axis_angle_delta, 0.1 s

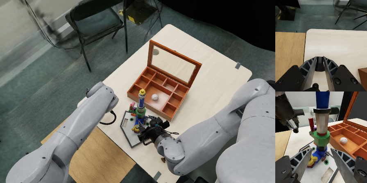R 332 -189 91, 86 -2 -51, -2 -100 -1, 48. L 499 -33 59, 34 12 -93, 37 -93 2, 19. Camera 91 -19 902, 41 -23 -88, -48 -88 0

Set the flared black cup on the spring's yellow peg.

right position: 0.0 0.0 0.0; rotation: 0.07 0.16 0.98 0.1; gripper: 4.8
left position: 0.2 0.0 0.4; rotation: -0.63 -0.31 0.72 0.4; gripper: 0.0
